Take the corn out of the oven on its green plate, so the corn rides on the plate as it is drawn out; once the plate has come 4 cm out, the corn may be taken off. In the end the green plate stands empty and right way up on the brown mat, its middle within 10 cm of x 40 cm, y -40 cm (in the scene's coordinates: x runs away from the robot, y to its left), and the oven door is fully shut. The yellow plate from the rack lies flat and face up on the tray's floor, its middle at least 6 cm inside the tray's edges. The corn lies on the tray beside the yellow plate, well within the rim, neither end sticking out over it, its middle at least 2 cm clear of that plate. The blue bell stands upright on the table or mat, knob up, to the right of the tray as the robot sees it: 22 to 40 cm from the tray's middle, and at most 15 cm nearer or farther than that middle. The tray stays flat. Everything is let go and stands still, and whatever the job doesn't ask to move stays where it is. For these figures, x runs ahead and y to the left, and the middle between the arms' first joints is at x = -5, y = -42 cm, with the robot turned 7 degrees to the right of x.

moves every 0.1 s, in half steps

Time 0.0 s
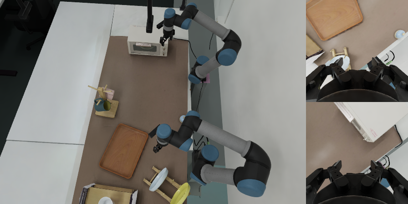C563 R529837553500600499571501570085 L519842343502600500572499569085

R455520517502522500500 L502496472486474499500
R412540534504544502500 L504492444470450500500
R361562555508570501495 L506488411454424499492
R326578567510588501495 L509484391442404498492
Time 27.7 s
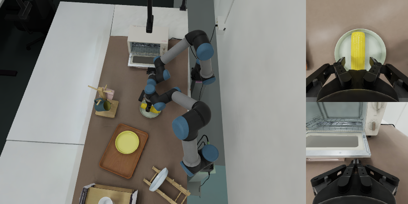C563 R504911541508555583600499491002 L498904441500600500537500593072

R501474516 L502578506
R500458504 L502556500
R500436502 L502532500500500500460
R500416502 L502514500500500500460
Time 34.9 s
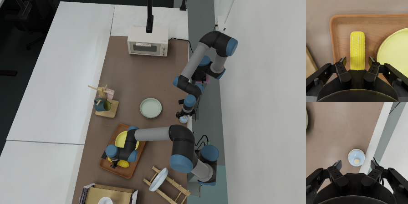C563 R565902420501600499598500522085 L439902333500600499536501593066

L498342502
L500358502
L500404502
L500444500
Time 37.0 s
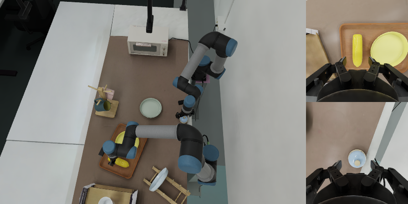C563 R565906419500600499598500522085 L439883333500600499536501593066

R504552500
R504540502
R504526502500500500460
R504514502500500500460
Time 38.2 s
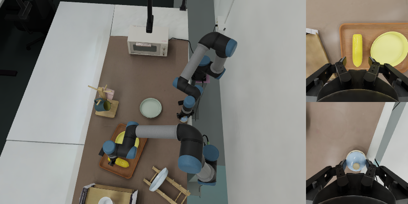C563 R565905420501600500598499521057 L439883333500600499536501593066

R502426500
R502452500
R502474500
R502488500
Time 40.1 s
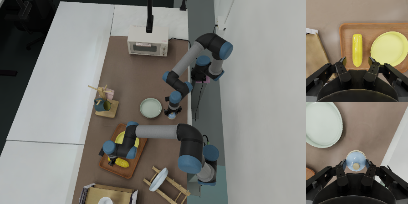C563 R536892420500600499598500522057 L439883333500600499536501593066

R266502515
R270506515
R271508517
R273510517
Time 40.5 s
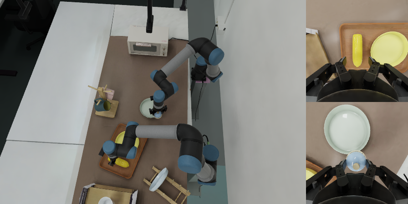C563 R508891422500600499598500522057 L439883333500600499536501593066

R273510517
R273512517
R273514517
R285532516
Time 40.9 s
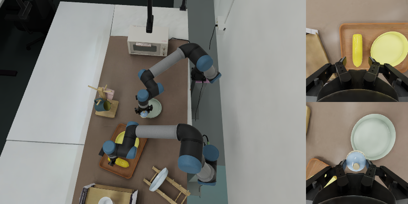C563 R481891423500600499598500522057 L439883333500600499536501593066

R297550515
R339588514
R379620512
R424618509
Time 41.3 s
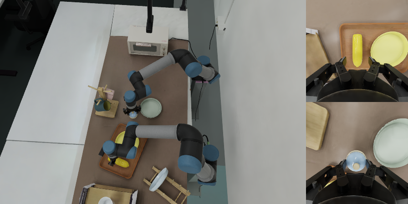C563 R461899424500600499598500522057 L439883333500600499536501593066

R460606507
R484578505
R498554504
R502534506502500498528
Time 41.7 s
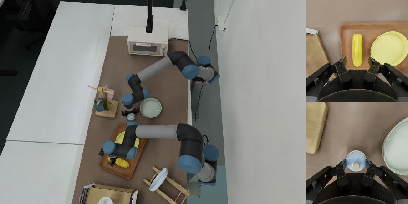C563 R458908424500600499598500522057 L439883333500600499536501593066

R502520506502500498528
R502514506502500498528
R500512504502500498528
R500504504502500498527
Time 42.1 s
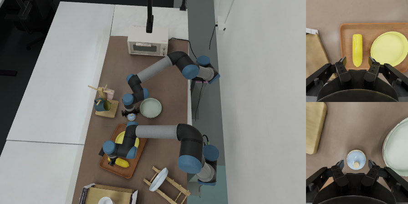C563 R458908424500600499598500522079 L439883333500600499536501593066

R500498504500500498513
R500464504
R500432504
R498388504
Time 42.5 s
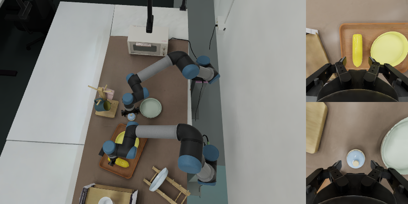C563 R458905424501600499598499522085 L439883333500600499536501593066

R498356504
R496362504
R498376504
R498418504
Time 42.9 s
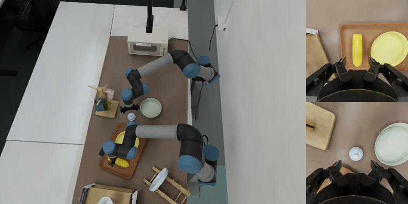C563 R458889424501600499598499522085 L439883333500600499536501593066

R498454504
R498478504
R496490504
R496496504
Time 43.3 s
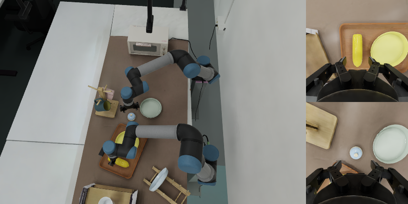C563 R458885424501600499598499522085 L439883333500600499536501593066

R496498504
R496498504
R498500504
hold
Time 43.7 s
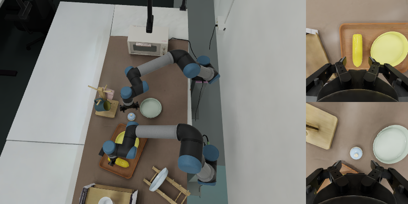C563 R458885424501600499598499522085 L439883333500600499536501593066

hold
hold
hold
hold
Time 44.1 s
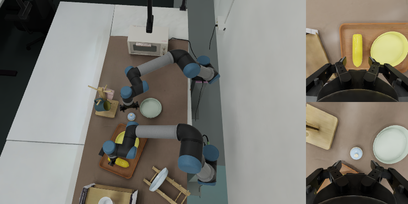C563 R458885425501600499598499522085 L439883333500600499536501593066

hold
hold
hold
hold
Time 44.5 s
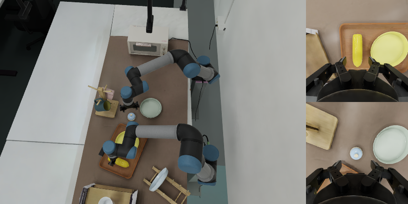C563 R458885425501600499598499522085 L439883333500600499536501593066

hold
hold
hold
hold
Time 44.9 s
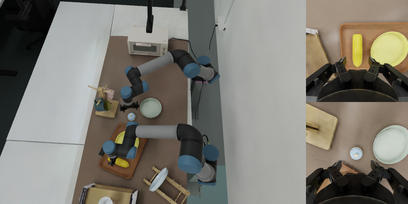C563 R458885425501600499598499522085 L439883333500600499536501593066

done
